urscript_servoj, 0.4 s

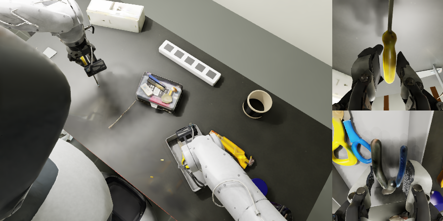R joints 7 -42 -31 -110 -21 11 62, 361 -219 32, 15 -7 -99, 86 -48 16, 44. L joints -31 -33 48 -101 58 -56 -20, 384 337 121, 0 0 -100, -93 37 0, 18. Camera 154 -204 961, 28 21 -94, 60 -80 0
servoj([0.1155, -0.7342, -0.5480, -1.9194, -0.3582, 0.1892, 1.0762]) # right
rq_move(161) # right
servoj([-0.5446, -0.5676, 0.8354, -1.7586, 1.0075, -0.9814, -0.3444]) # left
rq_move(216) # left

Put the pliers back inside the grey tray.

servoj([0.1047, -0.7406, -0.5535, -1.9140, -0.3672, 0.1903, 1.0662]) # right
rq_move(129) # right
rq_move(255) # left
